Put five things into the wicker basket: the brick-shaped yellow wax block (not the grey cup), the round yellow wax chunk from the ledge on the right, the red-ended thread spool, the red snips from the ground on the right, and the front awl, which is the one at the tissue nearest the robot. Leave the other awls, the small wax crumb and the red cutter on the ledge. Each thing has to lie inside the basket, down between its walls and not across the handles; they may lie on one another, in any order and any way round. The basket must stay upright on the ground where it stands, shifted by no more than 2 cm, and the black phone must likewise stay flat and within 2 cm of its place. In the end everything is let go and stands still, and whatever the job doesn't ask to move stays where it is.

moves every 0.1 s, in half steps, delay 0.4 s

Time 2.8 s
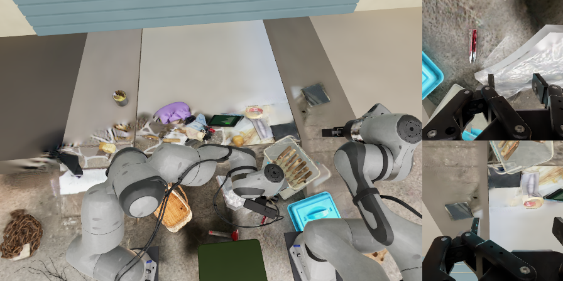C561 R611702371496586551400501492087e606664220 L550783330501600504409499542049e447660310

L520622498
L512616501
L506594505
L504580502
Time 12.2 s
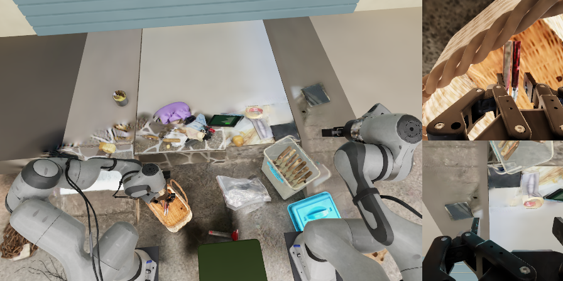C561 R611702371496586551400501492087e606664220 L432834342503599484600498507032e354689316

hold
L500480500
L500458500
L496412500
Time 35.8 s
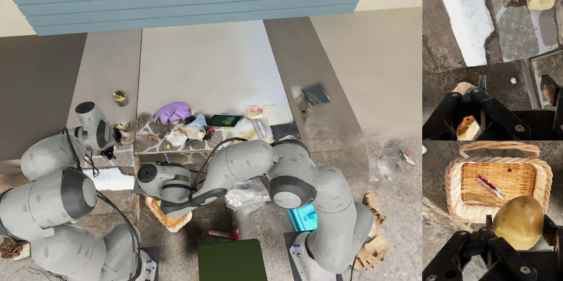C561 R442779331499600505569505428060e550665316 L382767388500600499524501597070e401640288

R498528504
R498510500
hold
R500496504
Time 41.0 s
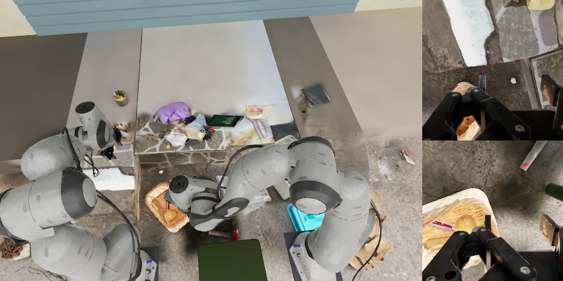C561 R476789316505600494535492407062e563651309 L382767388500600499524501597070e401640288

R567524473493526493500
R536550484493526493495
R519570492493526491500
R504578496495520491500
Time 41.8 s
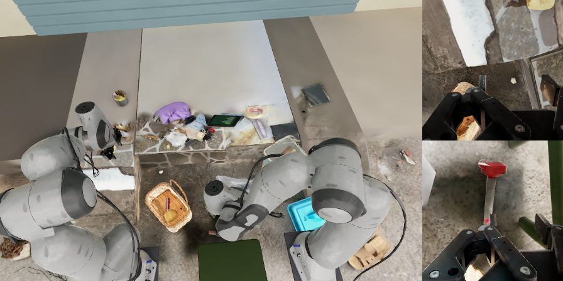C561 R507800303511597479489480403050e571646305 L382767388500600499524501597070e401640288

R498576502
R498552502
R500536500
R500514502
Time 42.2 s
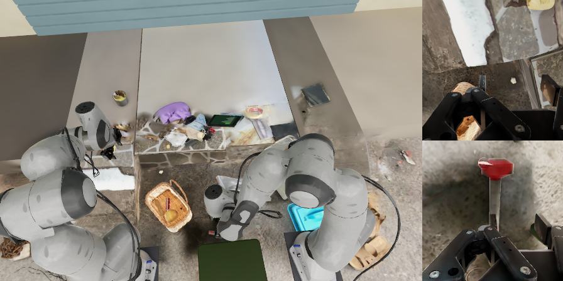C561 R507816303511597477483479404050e561656314 L382767388500600499524501597070e401640288

R502504502
hold
hold
hold
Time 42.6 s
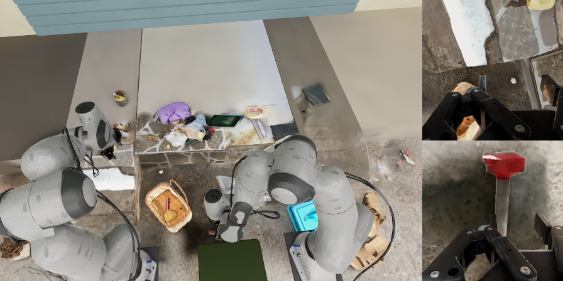C561 R506826303511597477483479404050e553664318 L382767388500600499524501597070e401640288

R502518498500498500500
R500536496
R496554496
R496556500
R498540504500498500460
R498528502500498500460
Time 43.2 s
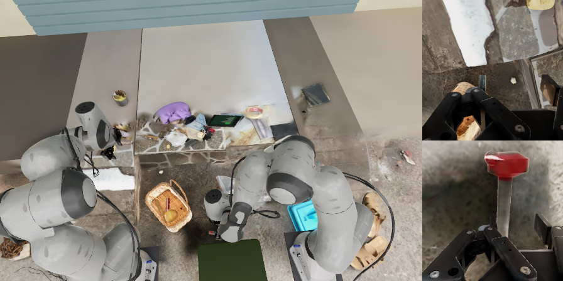C561 R507828303511597477484479404050e552665319 L382767388500600499524501597070e401640288

R498512502500500500460
R498506500500500500463
R498502500500500500474
R498502500500500500481
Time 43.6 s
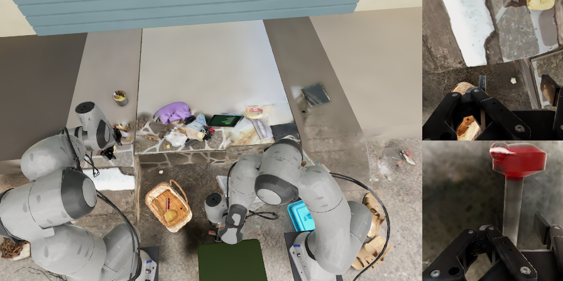C561 R507838302511597477484479404043e546673321 L382767388500600499524501597070e401640288

R500502500500500500481
R500502500500500500481
hold
hold
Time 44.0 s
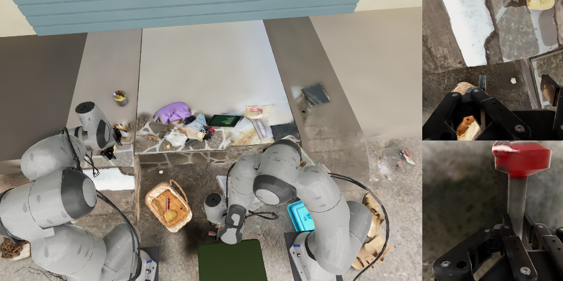C561 R506839303511597477484479404019e546674321 L382767388500600499524501597070e401640288

R500480500
R500460500
R502420498
R504396498
R506398499
R506414499
R504436498498490502490
R504444498498480504490
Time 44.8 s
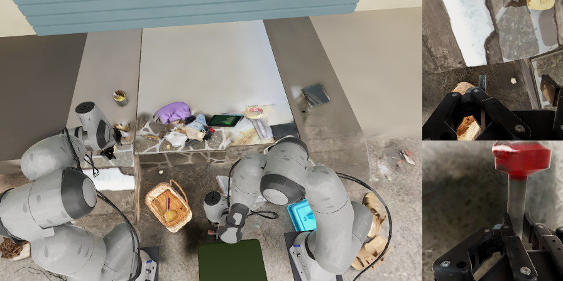C561 R506829303511597477484479403019e551667319 L382767388500600499524501597070e401640288

R504432500499468508490
R506416499501456512490
R508398501500448514490
R510394499501444512490
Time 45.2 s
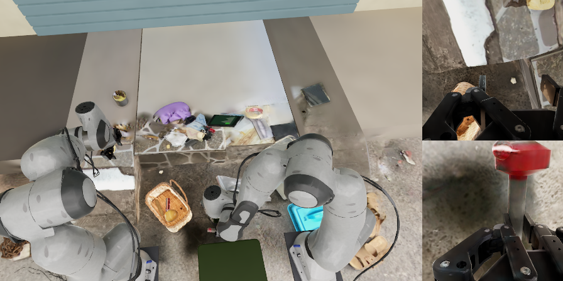C561 R506813303511597478490479403019e563654313 L382767388500600499524501597070e401640288

R506394501499442512490
R504396500501442512490
R491412507501442512490
R480426514501442510490
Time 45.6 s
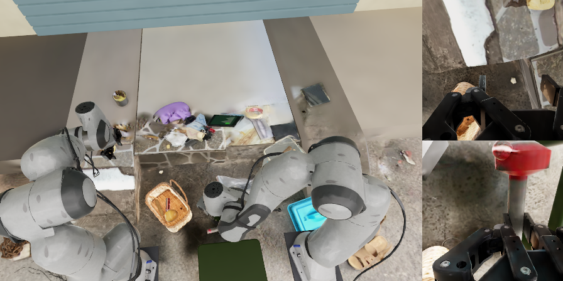C561 R505795303509598482526480406019e574644302 L382767388500600499524501597070e401640288

R457452525499442510490
R444466534499442510490
R427486540501442508490
R414498547503442506490
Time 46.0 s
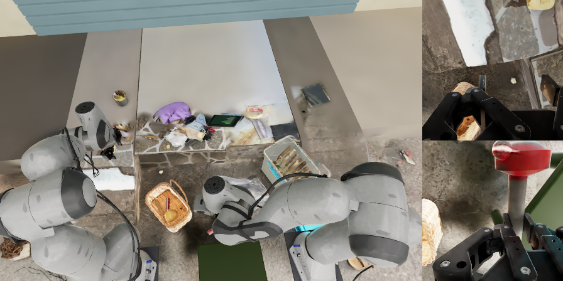C561 R503775304507599487566486427019e585638282 L382767388500600499524501597070e401640288

R408502552503442506490
R410502552503440506490
R410498548506440505490
R408498546506440505490
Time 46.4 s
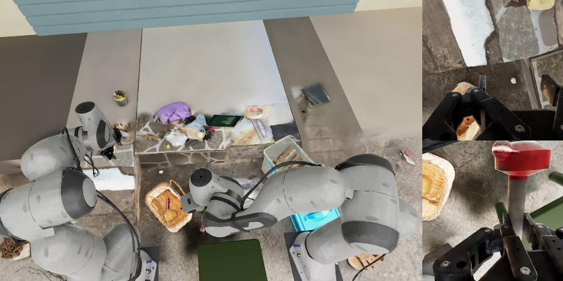C561 R489769311504599490593492463019e582639290 L382767388500600499524501597070e401640288

R408498548504442504490
R410498552504442504490
R417500545506446503490
R423502538506450503490
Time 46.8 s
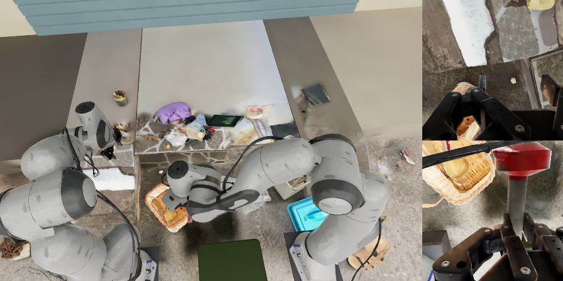C561 R469770322502600494600499508019e571648310 L382767388500600499524501597070e401640288

R444508530506456501490
R459512528504462500490
R468522519504474500490
R470528517502484500490
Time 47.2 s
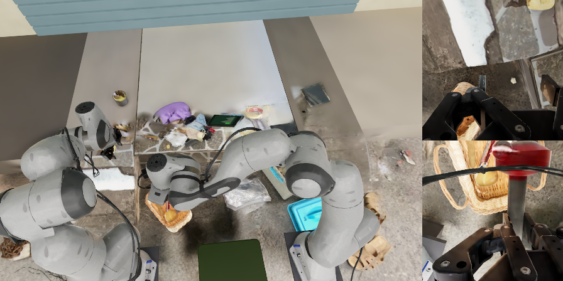C561 R450770331500600497587501549019e560660321 L382767388500600499524501597070e401640288

R478556514502492500490
R483578512
R491582507
R495568506
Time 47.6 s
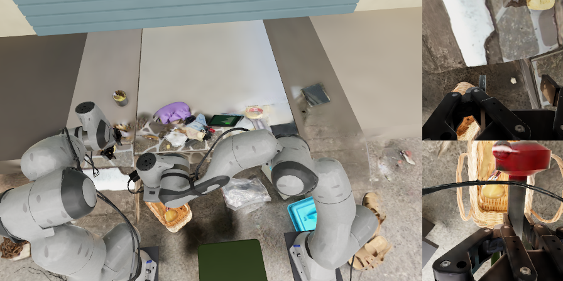C561 R441775335500600499573501568019e553669324 L382767388500600499524501597070e401640288

R498538504
R498526504
R498508504
R500498504
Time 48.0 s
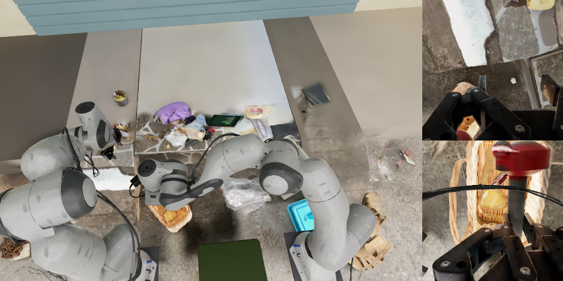C561 R438791336500600499571501570019e548677327 L382767388500600499524501597070e401640288

R500492504
R500494502
R500494502
R500494502
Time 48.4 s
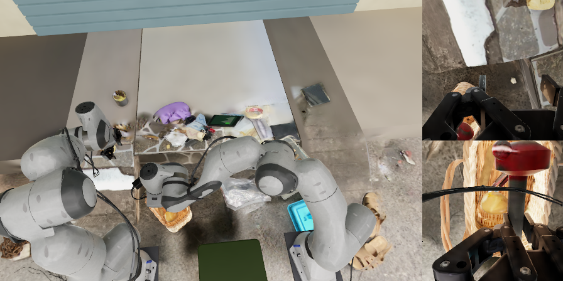C561 R438797336500600499572501570019e546681327 L382767388500600499524501597070e401640288

R502496502
hold
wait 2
R500520500
R498542500
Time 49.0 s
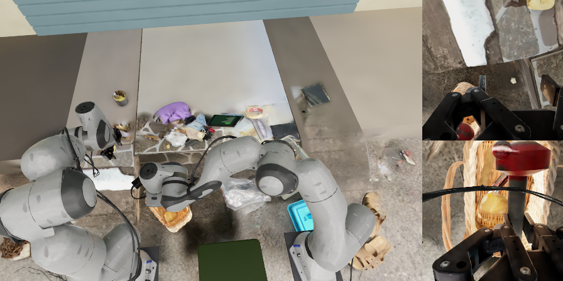C561 R438796337500600500572500570019e546681327 L382767388500600499524501597070e401640288

R494580501
R490598503
R492596503
R492584503
R494562503
R494552501
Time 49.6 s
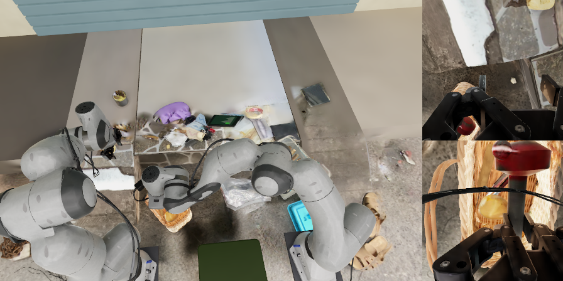C561 R438807337500600499572500570019e544686328 L382767388500600499524501597070e401640288

R496538502
R496532502
R496518502500500500514
R496508502500500500512
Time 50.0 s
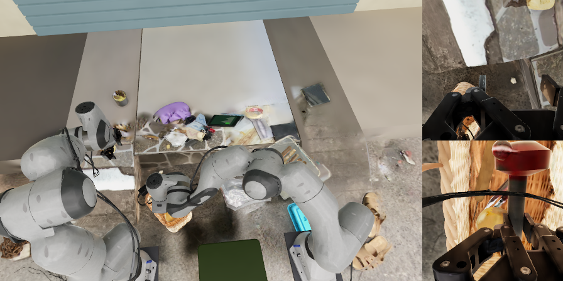C561 R438823337500600499572501570019e539696329 L382767388500600499524501597070e401640288

R498500502502500500512
hold
hold
hold
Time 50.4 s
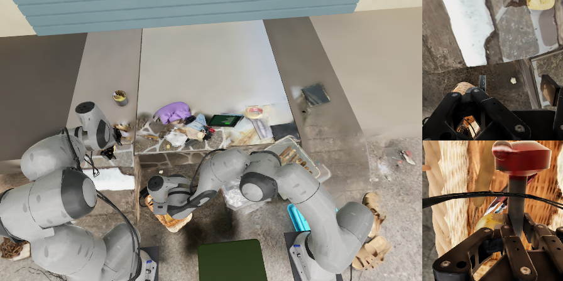C561 R438828337500600499572501570023e538700328 L382767388500600499524501597070e401640288

hold
hold
hold
hold
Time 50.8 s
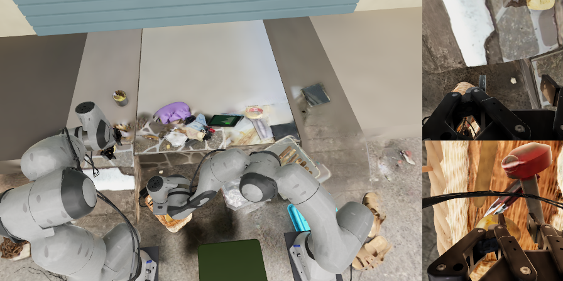C561 R438828337500600500572500570031e538700328 L382767388500600499524501597070e401640288

hold
R500480500 L487504513
R500460500 L473508523
R502420498 L447520544
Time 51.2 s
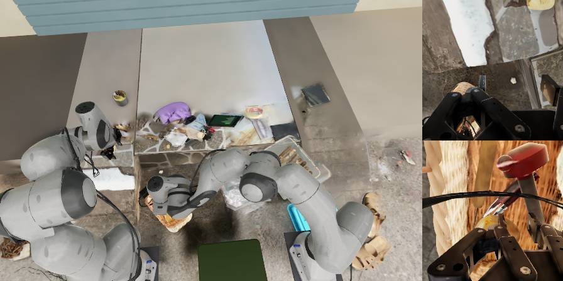C561 R437828337500600500572500570031e538700328 L382767388500600499524501597070e401640289

R504396498 L433526557
R506378499 L422530568
R506374499 L422530570
R510382497 L437540558
R514390500 L451550545
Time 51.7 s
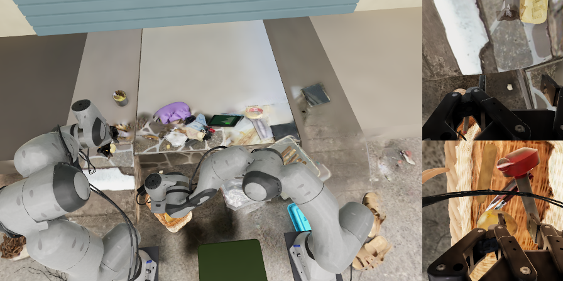C561 R437817337499600501572500570031e540693327 L375770394501600499524500597070e394643293

R528416501498502500500 L473556525
R536436502 L482556518
R556454502498516500509 L493542507
R568456503498530500509 L495530506
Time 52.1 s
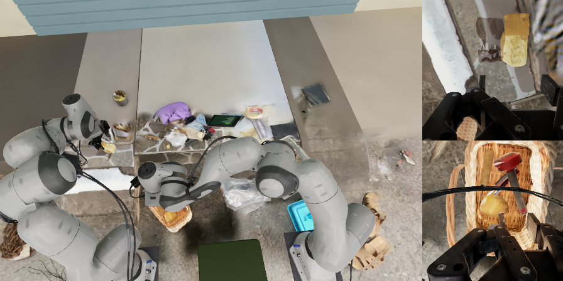C561 R437791337499600501572500569031e547677326 L360777406501600499524501597070e380653304

R598462505500538500519 L496512502
R618470505500540500511 L498504502
R630478506500542502520
R628478508500542502511
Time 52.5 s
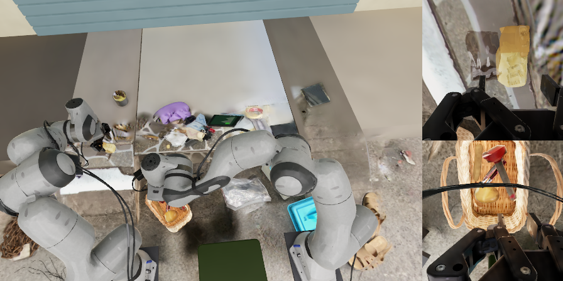C561 R446777338500600500578500562036e556665323 L357788409501600499524501597070e375659310

R624478506500540502520
R620478503500540500511
R608480502500536500518
R594482502500530500509
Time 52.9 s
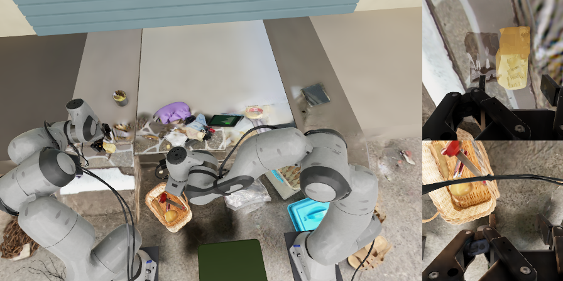C561 R471771341500600500594500534057e572650314 L357788409501600499524501597070e375660310

R572486500500522502512
R562490503500518502500
R542494501500512500506
R530496501500508500500
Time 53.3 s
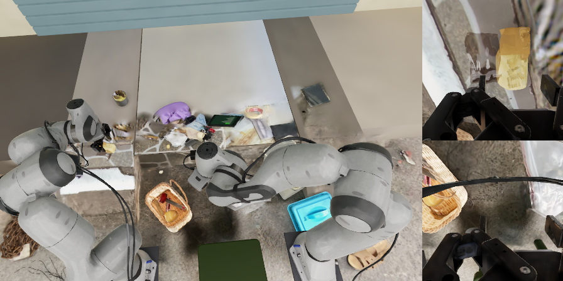C561 R495766343500600501600500505077e584639295 L357788409500600499524501597070e375660310

R510500499
R504500498
hold
hold
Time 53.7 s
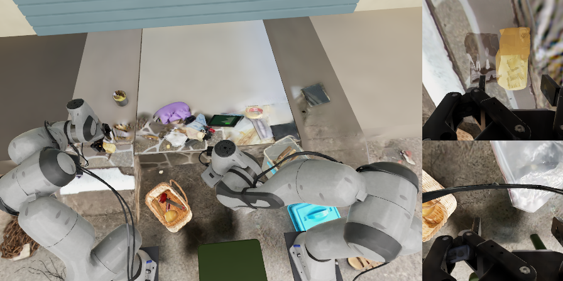C561 R507764343499600501600501492086e588637282 L357788409500600499524501597070e375660310

hold
L493508505500498500500
L487514511500496500500
L489530509
L496540504
L502536502502500500460
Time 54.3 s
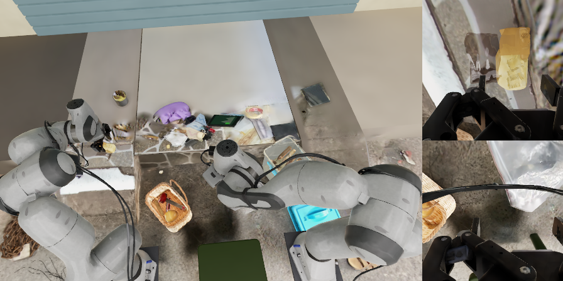C561 R508764343499600501600501491087e588637281 L357789409500600499524501597070e375660311

L500524502502500500460
L498508500500500500460
L500502500500500500460
L500500500500500500460
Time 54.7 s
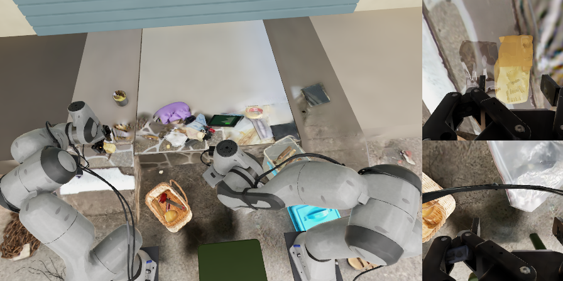C561 R508764343499600501600501491087e588637281 L355795410501600499523501597068e373664313

L500500500500500500460
L500500500500500500460
L500500500500500500460
hold
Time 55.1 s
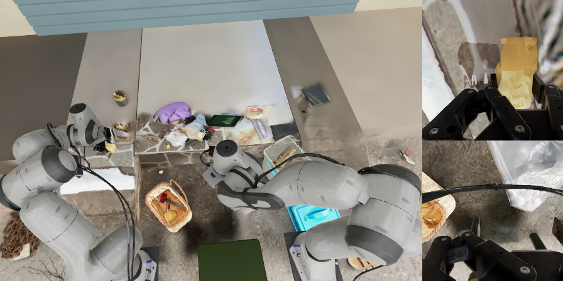C561 R508764343499600501600501491087e588637281 L355797410501600499523501597044e372665314

hold
L500478500
L500454500
L505420494
L511406489
L527424475498494498490
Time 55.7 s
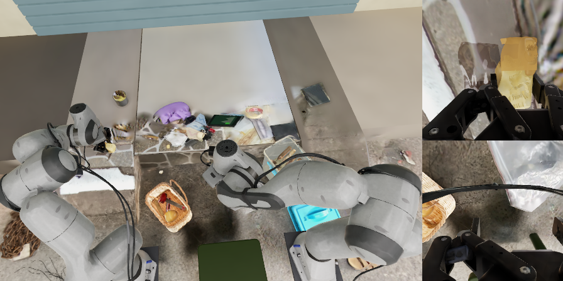C561 R508764343499600501600501491087e588637281 L355797410500600499523501597044e373664314

L540446466498488498490
L568478445498478498490
L586490431498472498490
L602500417498468500490
